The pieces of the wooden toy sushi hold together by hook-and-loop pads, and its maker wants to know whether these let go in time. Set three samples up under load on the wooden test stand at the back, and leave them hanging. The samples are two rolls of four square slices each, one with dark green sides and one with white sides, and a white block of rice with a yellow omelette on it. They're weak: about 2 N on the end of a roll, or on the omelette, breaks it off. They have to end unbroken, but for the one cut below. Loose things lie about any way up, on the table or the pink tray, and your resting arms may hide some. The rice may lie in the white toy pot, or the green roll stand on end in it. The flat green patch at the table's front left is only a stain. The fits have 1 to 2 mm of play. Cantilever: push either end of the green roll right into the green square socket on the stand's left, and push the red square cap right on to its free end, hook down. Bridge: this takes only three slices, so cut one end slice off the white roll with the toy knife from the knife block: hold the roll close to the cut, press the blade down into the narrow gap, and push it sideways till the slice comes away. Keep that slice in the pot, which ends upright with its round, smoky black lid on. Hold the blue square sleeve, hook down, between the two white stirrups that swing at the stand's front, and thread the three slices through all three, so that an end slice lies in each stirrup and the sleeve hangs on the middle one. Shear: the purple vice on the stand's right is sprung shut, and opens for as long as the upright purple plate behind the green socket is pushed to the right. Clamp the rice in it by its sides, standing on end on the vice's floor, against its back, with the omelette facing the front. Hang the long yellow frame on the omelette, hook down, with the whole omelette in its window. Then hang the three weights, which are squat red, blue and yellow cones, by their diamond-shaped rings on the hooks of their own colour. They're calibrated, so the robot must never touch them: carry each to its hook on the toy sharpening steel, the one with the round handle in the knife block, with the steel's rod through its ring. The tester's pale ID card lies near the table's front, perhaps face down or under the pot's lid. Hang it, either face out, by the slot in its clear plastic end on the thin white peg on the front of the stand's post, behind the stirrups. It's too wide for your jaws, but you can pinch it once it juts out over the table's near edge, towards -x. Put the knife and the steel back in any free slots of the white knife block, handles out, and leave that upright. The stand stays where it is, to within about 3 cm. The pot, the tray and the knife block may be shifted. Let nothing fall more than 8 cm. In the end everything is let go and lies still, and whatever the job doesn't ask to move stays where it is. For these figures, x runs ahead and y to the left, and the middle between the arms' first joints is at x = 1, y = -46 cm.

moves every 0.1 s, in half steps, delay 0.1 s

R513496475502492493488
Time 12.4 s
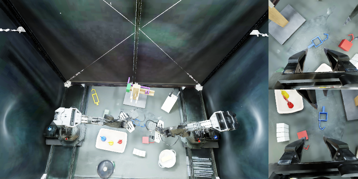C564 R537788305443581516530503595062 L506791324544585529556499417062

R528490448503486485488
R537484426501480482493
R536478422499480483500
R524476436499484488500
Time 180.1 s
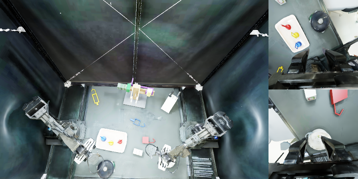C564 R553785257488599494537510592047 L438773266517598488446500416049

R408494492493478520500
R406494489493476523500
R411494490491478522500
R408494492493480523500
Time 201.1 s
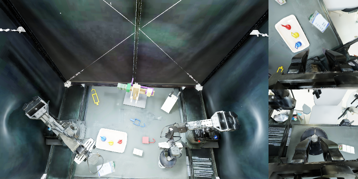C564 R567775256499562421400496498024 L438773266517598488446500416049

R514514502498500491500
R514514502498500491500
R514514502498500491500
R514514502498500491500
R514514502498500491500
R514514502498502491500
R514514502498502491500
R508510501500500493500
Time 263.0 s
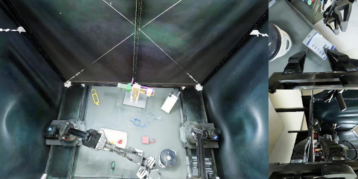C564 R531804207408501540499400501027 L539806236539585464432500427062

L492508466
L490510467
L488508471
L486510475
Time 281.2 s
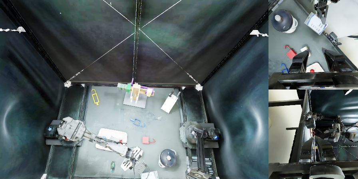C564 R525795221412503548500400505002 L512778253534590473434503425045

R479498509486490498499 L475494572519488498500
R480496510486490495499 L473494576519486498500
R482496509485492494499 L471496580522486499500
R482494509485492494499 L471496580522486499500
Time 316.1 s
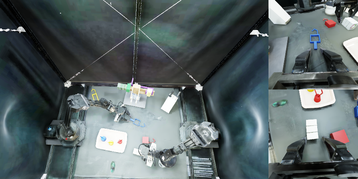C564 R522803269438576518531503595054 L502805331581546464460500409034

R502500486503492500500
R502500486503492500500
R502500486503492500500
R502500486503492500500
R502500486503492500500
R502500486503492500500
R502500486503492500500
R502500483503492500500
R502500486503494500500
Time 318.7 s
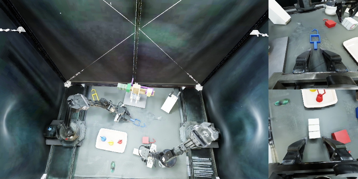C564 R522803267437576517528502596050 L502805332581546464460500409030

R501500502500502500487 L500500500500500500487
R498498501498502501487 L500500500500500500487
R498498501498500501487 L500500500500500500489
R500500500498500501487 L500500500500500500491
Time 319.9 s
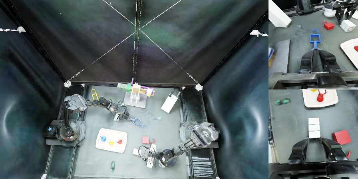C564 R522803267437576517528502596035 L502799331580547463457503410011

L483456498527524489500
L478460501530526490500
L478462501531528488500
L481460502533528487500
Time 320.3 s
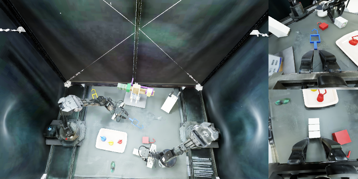C564 R522803267437576517527502596035 L499792330577549459444520419011

L482460503533528487500
R501478502 L484460502531528488500
R501458502 L486460501531528488500
R504446522508502501500 L490462503531530488500
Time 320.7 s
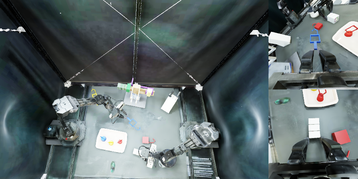C564 R523802267438577517527501596035 L496786330573552455433538436011

R506444541516502501500 L490462503533530487500
R511452560526502498500 L491464504531526488500
R514458575532502496500 L494466505530524490500
R514474565525504496500 L497474502521518494500
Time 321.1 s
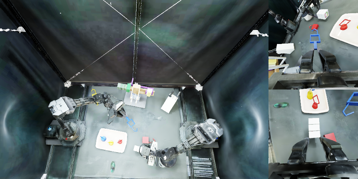C564 R524794274438574526526488596035 L494781329568556453427554458011

R517476565525502496500 L498474504521518494500
R520476573531502494500 L500474503522522493500
R517478565526502495500 L500476500520518493500
R518476569529502495500 L502474499520518493500
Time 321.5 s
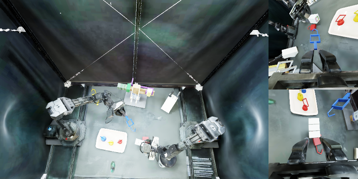C564 R526790285441571538525471592035 L493777330564560452425561475011

R520472575532500493500 L502472499524522492500
R517476565528500494500 L503476498521520494500
R518474567528502494500 L505476496521520494500
R520472573532502493500 L505474496524524492500
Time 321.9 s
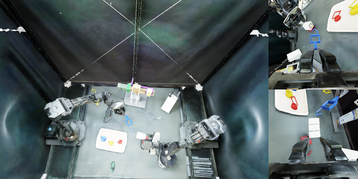C564 R529786296443565550523454586035 L493774330561564453425566492011

R517476562526502495500 L506476498520520493500
R517476565529502495500 L506474498521520494500
R518472572534500492500 L506472498522522493500
R516476561528500494500 L505474496520518493500
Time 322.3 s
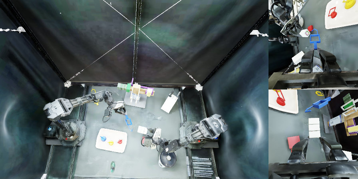C564 R531781307445557561521439576035 L494770330557568453428569511011

R517474565528502494500 L508474497521520494500
R519470571534502492500 L508472497525524493500
R518476559528502494500 L508476497521518494500
R516474563530502492500 L506474498521520494500
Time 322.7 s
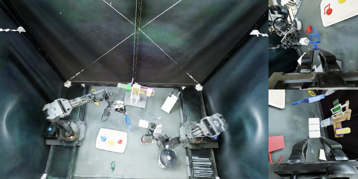C564 R533777317448548571518425564035 L494767330554572456433568529011

R515468569534502492500 L507470500524524492500
R514474557528502494500 L508474501520518493500
R513474560530502492500 L509474498521520494500
R513468566536502490500 L510472500525524493500
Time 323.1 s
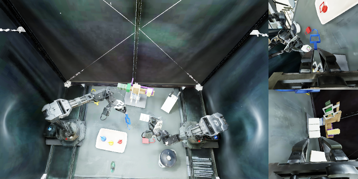C564 R535772327450537578514414550035 L494763331551575458440566546011

R513478553528504494500 L509476498520518493500
R509478554530504492500 L509474498520520493500
R505476559533500490500 L510470500525524493500
R503474566537500486500 L513464500531528491500
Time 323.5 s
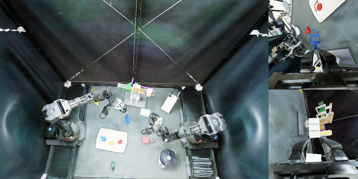C564 R535767336451524584511406533035 L495760331548579462449560562011

R500474566537502486500 L513464500533530490500
R494478555533500487500 L514466502533530490500
R488480547531498488500 L514464505533530490500
R485484539526498491500 L514466505531530491500
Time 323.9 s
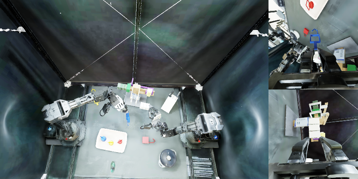C564 R534762346452509587504401513035 L497755332545584469465549580011

R486486534522498493500 L515468506531530491500
R487490520513500497500 L514472509533530490500
R493494510507500500500 L516476511533530490500
R498498504 L518478514531528491500
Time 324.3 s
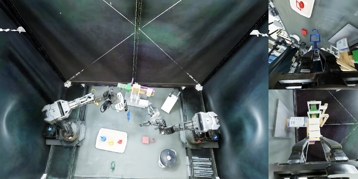C564 R532760351450502587500400502035 L499750333544587476484533593011

R498498504 L519480515530526492500
R501500504 L519486515528526494500
R501500504 L519492515526524495500
R501500504 L514496512516516498500
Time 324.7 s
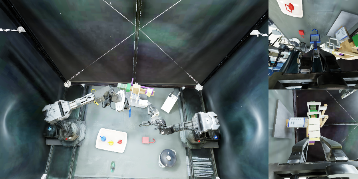C564 R532760351450501587500400501035 L501747336545588484502517599011

R501500504 L514500509514514499500
R501500504 L514500512514514499500
R501498504 L516500511513514497500
L515500513513512497500
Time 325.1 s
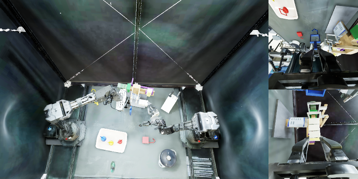C564 R532760351450501587500400501035 L502746338545589488511508599011

L517500515515514496500
L514502512513512497500
L512500506508506497500
L510500503
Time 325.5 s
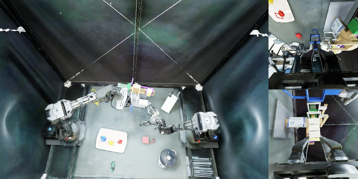C564 R532760351450501587500400501035 L503746340545589491519501598011

L508502501
L507502500
L507502500
L506502498
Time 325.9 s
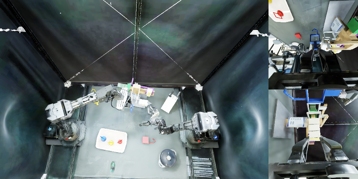C564 R532760351451501587500400501035 L504746340546589491519500598011

L506502501
L506502501
L504502499
L504500499
L504500499
L504500499
L504500499
L504500499
L504500502
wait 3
R497500502 L505502514
R490500503 L508502527
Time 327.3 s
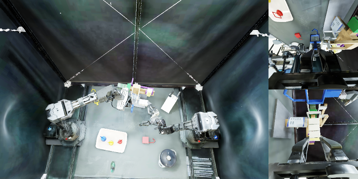C564 R532760351451501587500400501035 L505746340546588491519499598011

R489500506498502501500 L506504538500500503500
R486500505 L505504546
R486500505 L504502545
R486500505498500501500 L502500539
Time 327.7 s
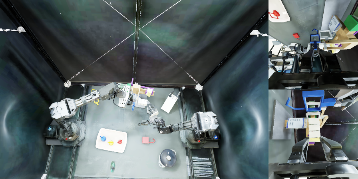C564 R530759352451501587502400502035 L507747345545589491521499598011

R491502504 L501500534
R493502500 L500500533
R497502500 L498498524
L497498522
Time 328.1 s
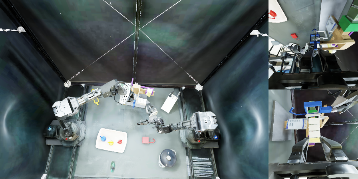C564 R529759353452501588502400502035 L508747349545589491521499598011

L499496521
L500498523
L498500524
L497500525
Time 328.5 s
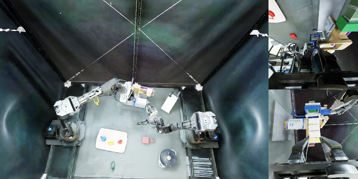C564 R529759353452501588502400502035 L508747352545589491521499598011

L497498522
L498498517
L496496511
L496496508
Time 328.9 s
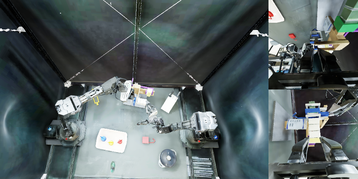C564 R529759353452501587502400502035 L509747354545589491520499598011

L493496508
L493498508
L493498508
L493498508
L493498508
L493498508
L496498505
L495498504
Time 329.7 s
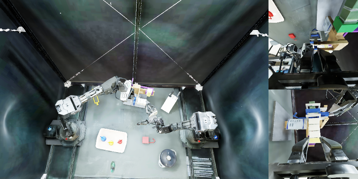C564 R529759353452501587502400502035 L509747355545589491520499598011

L495498504
L495498504
L495498504
L495498504
L497498502
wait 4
R496498501 L497496500
R494500502 L496496501
R490500500 L496496501
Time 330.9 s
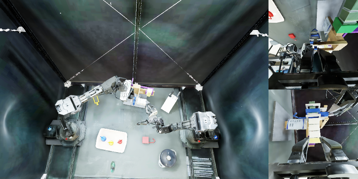C564 R529759353452501587502400502035 L508747355545589491520500598011

R488500501500500497500 L497496502
R488500501 L498496501
R488498501 L497496500
R490500500 L499496498
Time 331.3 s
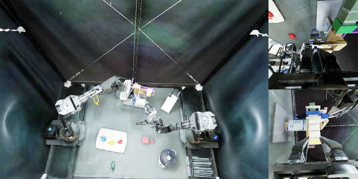C564 R527759353451501587501400502035 L508747355545589491520500598011

R490500500 L499496498
R493500500 L499494498
R494500499 L499494498
L499496498
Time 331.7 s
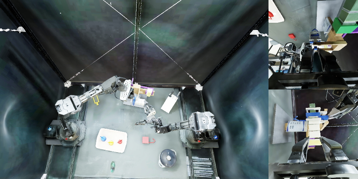C564 R526759353451501587501400502035 L508747355545589491520500598011

L499496498
L499496498
L499494498
L499494498
hold
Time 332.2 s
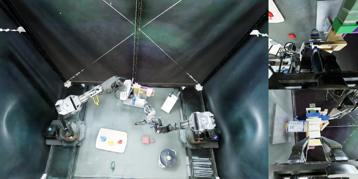C564 R525759353452501587501400502035 L508747355545589491520500598011

hold
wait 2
L500496500
hold
hold
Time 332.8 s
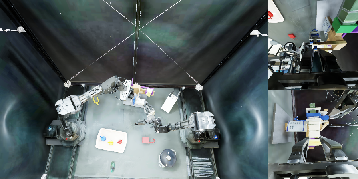C564 R525759353452501588501400502035 L508747355545589491520500598011

hold
R496498501
R493498500
R492500503
R490502503
R490502503
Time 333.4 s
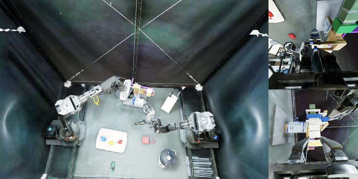C564 R524759353451501587501400502035 L508747355545589491520500598011

R491500504
R491500504
R491502504
R490500507
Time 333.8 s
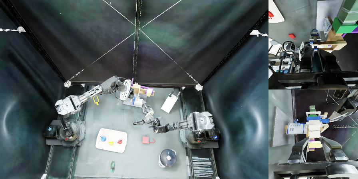C564 R522759353451501587501400502035 L508747355545589491520500598011

R490500507
R492500506
R492500506
R494500505
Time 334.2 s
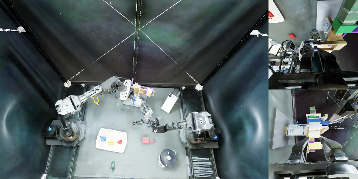C564 R520759353451502587501400502035 L508747355545589491520500598011

R498500504
R501500504
R502500503
R502500503
R502500503
R502500503
R502500503
R501498504
R502500503
R502500503
R502500503
R502500503
R502500503
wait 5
R496498501
R493498500
R491500502
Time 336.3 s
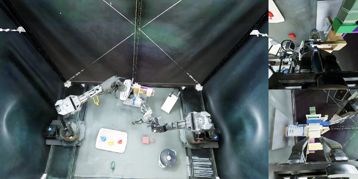C564 R519759354451501587501400502035 L508747355545589491520500598011

R490502503
R488502501
R490502503
R490500503
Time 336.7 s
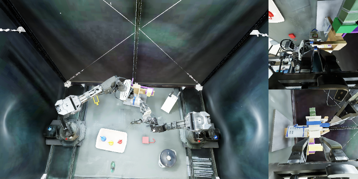C564 R518759354452501587501400502035 L508747355545589491520500598011

R490502503
R488502501
R488500501
R490500503
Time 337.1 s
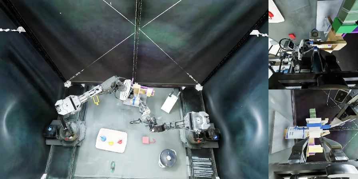C564 R516759355451501587501400502035 L508747355545589491520500598011

R490500503
R494502502
hold
hold
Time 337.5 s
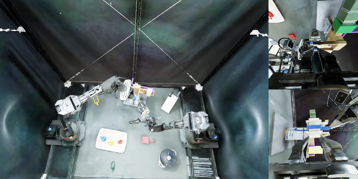C564 R515759355451501587501400502035 L508747355545589491520500598011

hold
R498500501500500500514 L500500500500500500514
R500500500500500500510 L500498500500500500514
R499500498500500500505 L500500500500500500510
